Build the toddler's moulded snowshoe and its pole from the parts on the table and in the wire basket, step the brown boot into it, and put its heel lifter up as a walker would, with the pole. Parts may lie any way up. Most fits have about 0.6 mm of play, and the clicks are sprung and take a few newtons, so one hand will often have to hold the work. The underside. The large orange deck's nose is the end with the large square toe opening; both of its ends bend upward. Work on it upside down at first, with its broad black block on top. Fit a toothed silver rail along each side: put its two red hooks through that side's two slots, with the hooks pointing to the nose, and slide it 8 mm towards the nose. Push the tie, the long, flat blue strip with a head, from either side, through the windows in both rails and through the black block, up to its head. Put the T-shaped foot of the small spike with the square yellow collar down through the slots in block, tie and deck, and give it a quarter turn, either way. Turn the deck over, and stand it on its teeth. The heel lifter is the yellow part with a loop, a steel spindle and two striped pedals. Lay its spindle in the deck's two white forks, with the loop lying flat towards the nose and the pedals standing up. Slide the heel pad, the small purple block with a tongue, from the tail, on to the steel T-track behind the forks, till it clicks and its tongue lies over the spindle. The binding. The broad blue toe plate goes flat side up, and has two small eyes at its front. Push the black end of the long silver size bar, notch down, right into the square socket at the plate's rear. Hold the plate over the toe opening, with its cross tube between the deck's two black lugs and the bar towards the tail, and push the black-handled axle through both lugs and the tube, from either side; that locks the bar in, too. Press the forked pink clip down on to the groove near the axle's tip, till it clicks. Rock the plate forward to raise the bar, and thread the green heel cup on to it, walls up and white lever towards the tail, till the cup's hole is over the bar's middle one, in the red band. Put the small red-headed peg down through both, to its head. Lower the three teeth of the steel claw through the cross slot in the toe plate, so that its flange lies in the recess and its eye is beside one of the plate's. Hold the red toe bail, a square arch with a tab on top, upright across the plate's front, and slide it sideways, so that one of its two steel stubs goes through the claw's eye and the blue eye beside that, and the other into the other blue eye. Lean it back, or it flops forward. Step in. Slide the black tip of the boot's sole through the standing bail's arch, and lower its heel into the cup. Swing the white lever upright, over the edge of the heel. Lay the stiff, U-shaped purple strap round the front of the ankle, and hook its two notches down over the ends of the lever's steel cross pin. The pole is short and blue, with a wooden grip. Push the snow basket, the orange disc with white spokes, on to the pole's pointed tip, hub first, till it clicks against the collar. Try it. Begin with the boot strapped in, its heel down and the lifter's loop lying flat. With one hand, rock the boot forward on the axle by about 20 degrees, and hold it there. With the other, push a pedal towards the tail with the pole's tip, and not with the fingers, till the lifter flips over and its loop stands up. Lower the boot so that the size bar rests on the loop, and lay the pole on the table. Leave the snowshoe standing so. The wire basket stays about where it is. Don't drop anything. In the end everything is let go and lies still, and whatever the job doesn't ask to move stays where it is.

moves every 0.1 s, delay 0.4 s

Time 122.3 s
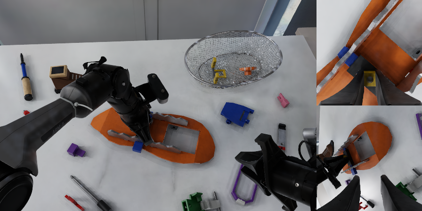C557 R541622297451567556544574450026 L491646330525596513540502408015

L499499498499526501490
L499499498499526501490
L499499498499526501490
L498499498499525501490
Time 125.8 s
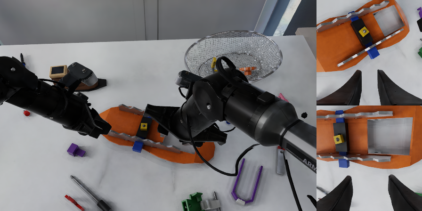C557 R506627315482596520594522476045 L469623316557581513568462437021

R497527521510505494500 L466498478486448480500
R505521513503503498500 L467503477487451481500
R505511509 L468506477488453482500
R504504505 L473507481491461485500
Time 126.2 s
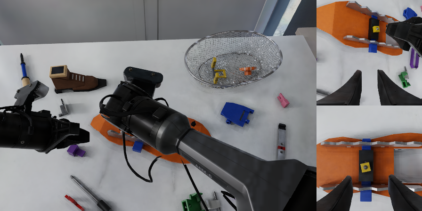C557 R490632327509589544597502476045 L460619307560573532579440490021

R503502503 L478507486493468488500
R503502503 L485503494497480493500
R503502503 L491499499500489497500
R503502503 L495497502501495500500
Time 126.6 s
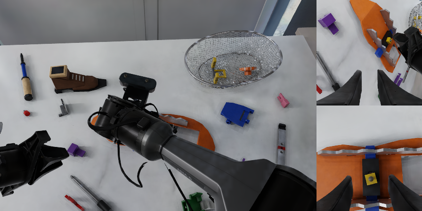C557 R490638330513587548596500473045 L451621297553569550557428538021

R502502502 L496497503502497501500
R502502501 L496497503502497501500
L496497503502497502500
L497498502
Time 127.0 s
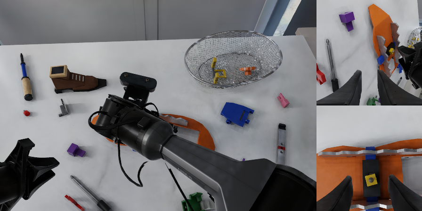C557 R490637330513586549596501473045 L447623294548567557542426552021

hold
hold
hold
hold
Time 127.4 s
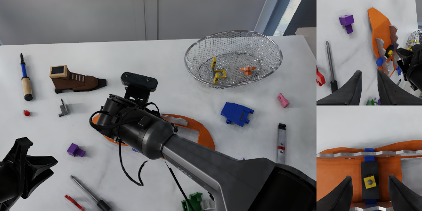C557 R491638331514586549596500472045 L446622295546567559541426553021

hold
hold
hold
R500510502
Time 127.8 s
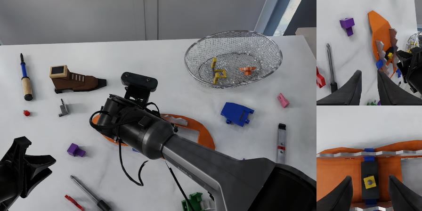C557 R491638331514586549596500472045 L446622295544567560541426553021

R501519505
R501523506500499499500
R502520507
R501515508
R500508506
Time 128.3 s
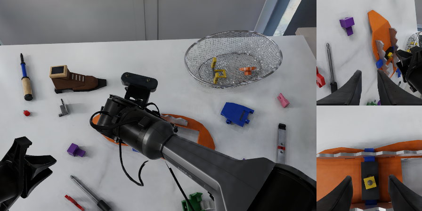C557 R491639331514586549596500473045 L446622295545567560541426553021

R500506506
R499504506
R499503505
R499502505
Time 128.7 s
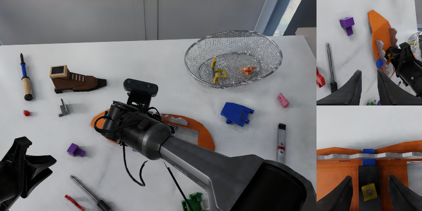C557 R492646333515586548596499473045 L446622295545567560541426553021

R498501504
R498500503
R497499502
R497501502
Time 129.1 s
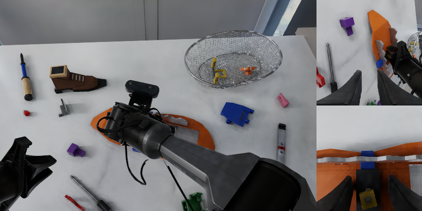C557 R492649334515586548596498473045 L446622295545567560541426553021

R498504502
R498503501
R498502501
R499502500500500501460
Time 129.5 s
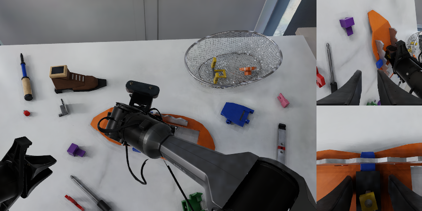C557 R492650335515586548596498473045 L446622295545567560541426553021

R499503499500500500460
R499503499500500500469
R500503499500501500473
R500503499500501500473
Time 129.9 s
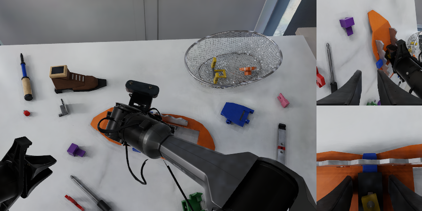C557 R492650335514586549596499473038 L446622295545567560541426553021

R500503499500501500473
R500503499
R500502499
R500502499
R500502499
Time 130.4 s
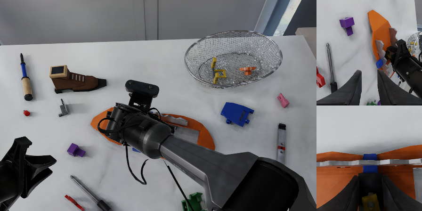C557 R492649335514586550596500474028 L446622295545567560541426553021

R500502499
R500502499
hold
R500502499
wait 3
R501486500
R503470500
R504445504502501501490 L506493510498500496500
R503421508505500503490 L511486520497500491500
R506398528515498510490 L521477538494500485500
R508382546526497517490 L529471548492500480500
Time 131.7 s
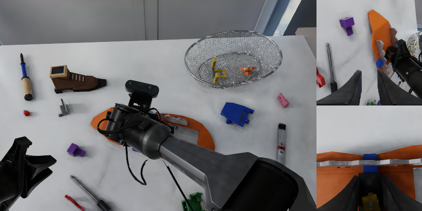C557 R492649335514586550596500473028 L446622295545567560541426553021

R512376555533496522490 L540467558488501475506
R515374556536496523490 L546466563485501472506
R518374549538494523490 L554470564481502471505
R520372542539493523490 L558475562479503471500
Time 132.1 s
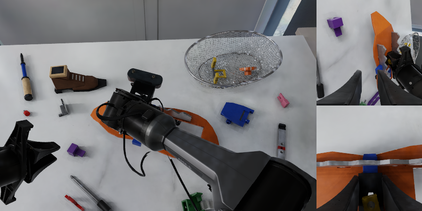C557 R494637337514586550595503468028 L449618303550564558534424555021

R518377538541487524490 L563484555476505472500
R515381535543483524490 L565490549474507473500
R506405525539476523490 L564499537475508477500
R499427514534472521490 L562504529476508481500
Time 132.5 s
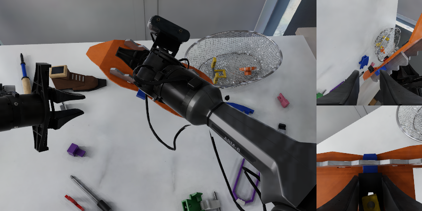C557 R498609354494568573590536474028 L462608326567555550511426567027

R491454498526467519490 L553509518484505488500
R489469487522465519490 L544510511491503493500
R490482476515465521490 L526506504497502496500
R491492466510464520490 L511501504
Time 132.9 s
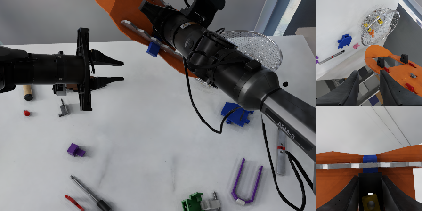C557 R503589368468537587577564501028 L482607344583545534496444583028

R494490464507469518490 L503498503
R497484466507474516490 L499498504
R498471476509484511490 L499498504
R498462485511491507490 L499498504
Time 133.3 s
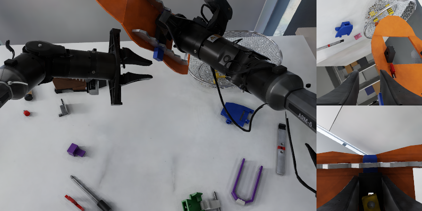C557 R501594366434518573554579529028 L495610347588541525496454589028

R498458492513496504490 L498499503
R499457495513497503490 L498500502
R500458496513498503490 L498500502
R500458496513498503490
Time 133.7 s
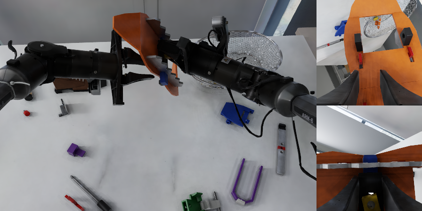C557 R501602357417511555534588533028 L496610347588541525496454589028

R500462497512499502490
R500468498509499502490
R500481500505500501490
R501494501
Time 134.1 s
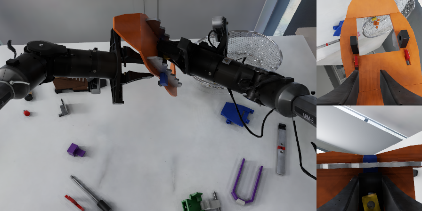C557 R500600356416509554532588535028 L496610348588540526495454589028

R501502502
R501504502
R501504502
R501504501
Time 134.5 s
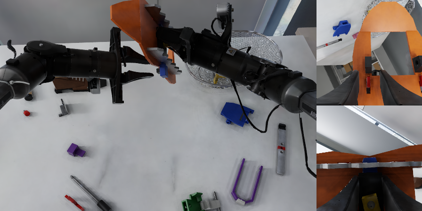C557 R500590355415502552529585544028 L495610348588540526495454589028

R501504501
R501503501
R501503501
R500502500
R500502500
hold
